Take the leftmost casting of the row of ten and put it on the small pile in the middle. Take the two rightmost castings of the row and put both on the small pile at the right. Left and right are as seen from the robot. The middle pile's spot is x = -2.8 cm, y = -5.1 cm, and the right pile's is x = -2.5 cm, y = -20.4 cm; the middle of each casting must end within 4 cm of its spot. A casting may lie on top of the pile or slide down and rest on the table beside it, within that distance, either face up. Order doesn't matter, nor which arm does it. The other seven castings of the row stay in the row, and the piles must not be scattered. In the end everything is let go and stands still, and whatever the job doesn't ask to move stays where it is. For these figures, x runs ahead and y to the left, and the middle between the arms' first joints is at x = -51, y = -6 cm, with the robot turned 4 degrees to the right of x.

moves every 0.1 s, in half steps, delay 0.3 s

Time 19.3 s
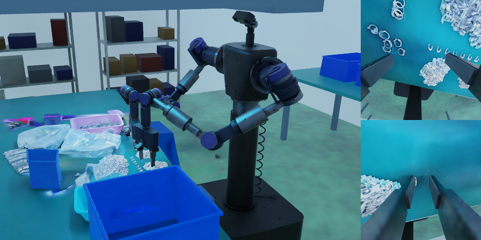C520 R436718726497599515477485596024e488674776 L460704647500600500437500577091e532661617

R509504479480506496500
R507508484480506496500
R503506492489504496500
hold
hold
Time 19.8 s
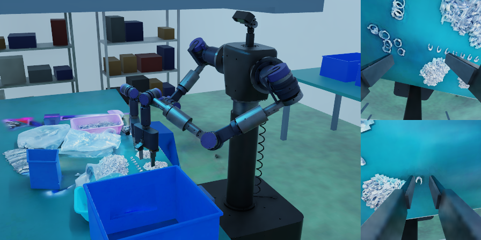C520 R437717722499600504480496598024e489675777 L460704647500600500437500577091e532661617

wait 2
R503504500501512502500
R508506501501522502500
R506508500500514500500
R502510499
R500510500
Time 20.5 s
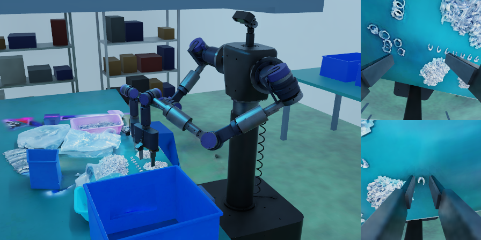C520 R437718722500600501487499599024e491676778 L460704647500600500437500577091e532661617

R501508502
R500506500
hold
R500504500
R500504500
